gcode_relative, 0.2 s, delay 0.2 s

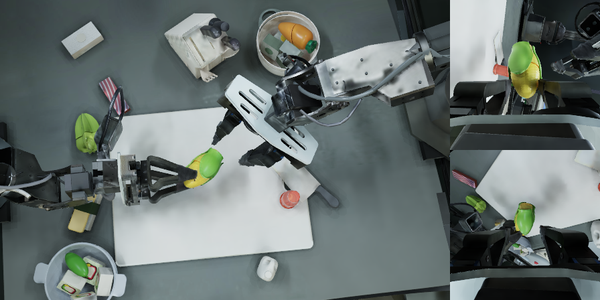R -49 -27 165, -8 52 -85, -69 -65 -33, 42. L -78 46 111, -1 -99 -15, 17 -15 97, 30. Camera -186 6 846, 20 -3 -98, -15 -99 0

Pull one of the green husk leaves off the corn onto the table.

T1 G91 G1 X-3.5 Y8.3 Z-8.0 A0.7 B0.4 C-0.1 S42.4
T2 G91 G1 X0.0 Y0.0 Z0.0 A0.0 B0.0 C0.0 S0.1
